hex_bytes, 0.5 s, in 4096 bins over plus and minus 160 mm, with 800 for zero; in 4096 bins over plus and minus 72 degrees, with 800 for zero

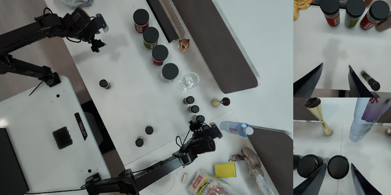R 296 856 -87, 57 74 37, 53 1 -85, 48. L -220 753 351, 44 87 22, 45 0 -89, 60. Camera 948, 0 100 9, 100 0 0

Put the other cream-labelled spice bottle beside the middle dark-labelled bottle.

6FA70B32B81E8137E77138008008008008008004DC
